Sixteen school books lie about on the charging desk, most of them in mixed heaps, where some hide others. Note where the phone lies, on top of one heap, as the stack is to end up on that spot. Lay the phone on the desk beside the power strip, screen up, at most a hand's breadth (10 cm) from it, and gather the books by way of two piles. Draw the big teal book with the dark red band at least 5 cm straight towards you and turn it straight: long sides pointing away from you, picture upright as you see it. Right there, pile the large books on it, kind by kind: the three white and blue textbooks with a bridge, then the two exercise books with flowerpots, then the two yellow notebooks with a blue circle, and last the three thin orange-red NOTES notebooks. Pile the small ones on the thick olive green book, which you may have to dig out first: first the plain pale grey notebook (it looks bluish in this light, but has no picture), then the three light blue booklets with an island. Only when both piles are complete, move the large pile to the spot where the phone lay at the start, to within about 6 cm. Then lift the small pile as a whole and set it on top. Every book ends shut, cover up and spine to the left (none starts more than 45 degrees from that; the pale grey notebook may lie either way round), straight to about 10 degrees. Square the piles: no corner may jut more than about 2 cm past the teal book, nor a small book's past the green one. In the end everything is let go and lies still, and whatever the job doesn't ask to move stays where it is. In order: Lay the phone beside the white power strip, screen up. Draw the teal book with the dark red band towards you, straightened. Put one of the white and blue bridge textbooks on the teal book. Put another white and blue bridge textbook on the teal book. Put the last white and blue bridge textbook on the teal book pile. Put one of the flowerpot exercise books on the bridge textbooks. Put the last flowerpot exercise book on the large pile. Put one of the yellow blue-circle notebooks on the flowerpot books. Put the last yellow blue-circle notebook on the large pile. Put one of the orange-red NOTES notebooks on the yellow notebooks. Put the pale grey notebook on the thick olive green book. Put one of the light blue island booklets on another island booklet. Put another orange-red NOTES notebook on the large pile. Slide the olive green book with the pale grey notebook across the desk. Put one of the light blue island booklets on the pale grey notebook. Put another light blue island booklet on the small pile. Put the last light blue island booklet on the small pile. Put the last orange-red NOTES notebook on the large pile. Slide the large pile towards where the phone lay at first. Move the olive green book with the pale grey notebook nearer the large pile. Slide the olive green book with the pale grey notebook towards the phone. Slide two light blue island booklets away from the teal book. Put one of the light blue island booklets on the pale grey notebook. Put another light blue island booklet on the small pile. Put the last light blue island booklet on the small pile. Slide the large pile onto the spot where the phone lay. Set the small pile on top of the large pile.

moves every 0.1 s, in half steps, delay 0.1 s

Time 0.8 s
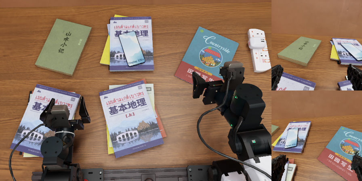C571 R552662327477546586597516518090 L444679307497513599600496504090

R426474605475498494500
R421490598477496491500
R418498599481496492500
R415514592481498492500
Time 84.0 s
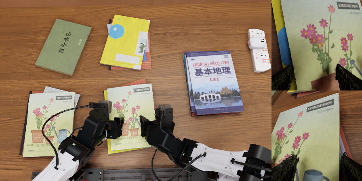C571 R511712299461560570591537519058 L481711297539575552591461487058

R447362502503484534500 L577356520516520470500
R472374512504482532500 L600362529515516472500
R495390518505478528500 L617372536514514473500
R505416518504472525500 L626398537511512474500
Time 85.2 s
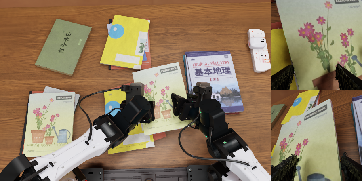C571 R541695315463555575590541515059 L511697309540573556591460486058

R499476502505456513500 L617422539513506475500
R500472507505458513500 L619424540515504476500
R501462516508458516500 L622424539512504476500
R507452525513458516500 L630424541512504476500
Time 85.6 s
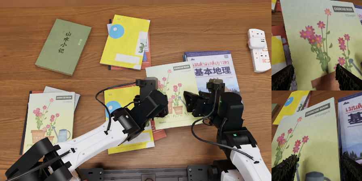C571 R554698319462558572590541514059 L524696315539571559591460487058

R514452529515460518500 L635422541512504476500
R518454530517460517500 L639426539511504478500
R520454531517460517500 L638428536511504478500
R522454535517462517500 L640428538509504477500
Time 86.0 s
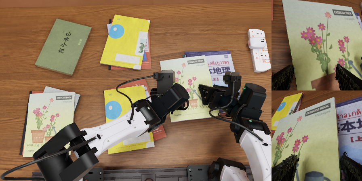C571 R569697325462558572590541514059 L539695322538569561591461488058

R523452541520464517500 L638428536509504477500
R526454543520466517500 L637430535509506477500
R528458544520466517500 L637434531509506477500
R520482541521468515500 L631456526508506479500
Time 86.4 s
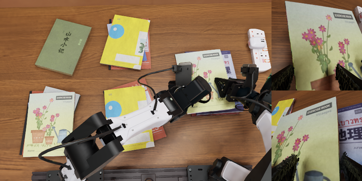C571 R584697332460558571590541516059 L553694330536568564591461490058

R515502538521470515500 L621476522508506479500
R489526522517472517500 L594502510505506482500
R471532514516474516500 L573514500505508482500
R457524506513478516500 L556508493504510483500
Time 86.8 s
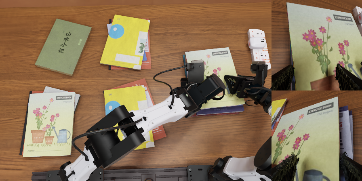C571 R591705336459556572590539520059 L561703333535566566591461491058

R450522494508480520500 L548506487500512486500
R445520488504482522500 L543502481498512489500
R446512489504482522500 L544498482498512489500
R464502499505488513500 L529496491500508493500
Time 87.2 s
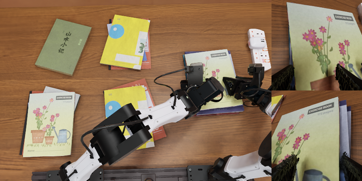C571 R591710335459557571590539520059 L560707333534567566592462492058

R480498503505492506500 L513498499504502498500
R495496507504496501500 L498498506506498502500
R510498510503500495500 L484502513505494506500
R525488517509500491500 L475498512505494506500
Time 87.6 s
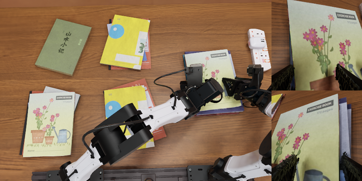C571 R591710335459557571590539520059 L560708333533567566592462492058

R535478527515498489500 L469494510505496503500
R545458537520498485500 L472472512506498499500
R549438545525496481500 L481440516509498494500
R538414544528496481500 L496402519512500489500
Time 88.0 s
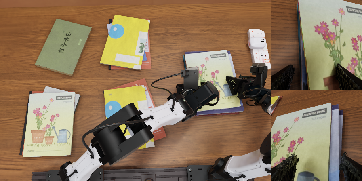C571 R596707338463555575592532522059 L556712331531569566593465493058

R527396541529494484500 L507376525515500486500
R495412504503496502500 L498378520509500494500
R471430472481496521500 L491384516504500501500
R476450478487496515500 L496398519507500497500
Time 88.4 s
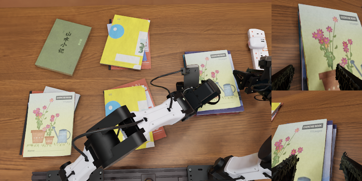C571 R596700336461558571591536520059 L554704330529570565594467493058

R494456505 L505410523511498491500
R503462517511498498500 L507428525511498491500
R502464514511498498500 L503438524510498493500
R502464514511498498500 L505438523510498493500
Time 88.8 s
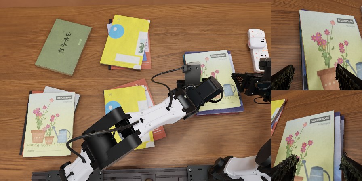C571 R595698335460559570590539519059 L555700330530570565594467493058

R502466514511496498500 L504438522510498493500
R501470513508498499500 L502446521509500494500
R500482507 L498462516505500496500
R498492503 L496482512
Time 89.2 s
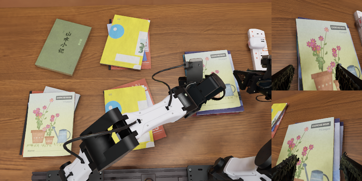C571 R596694337460557572591537521059 L556693333532566568593464492058

L497498505
L498506499
L501504498
L500506497
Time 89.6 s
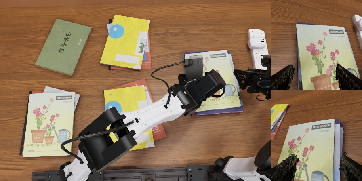C571 R596694337460557572590537521059 L555692333532566568593464492058

L501504498
L501504498
L501504498
L501504498
L501504498
hold
R477502494 L477504494
R453502487 L453506487
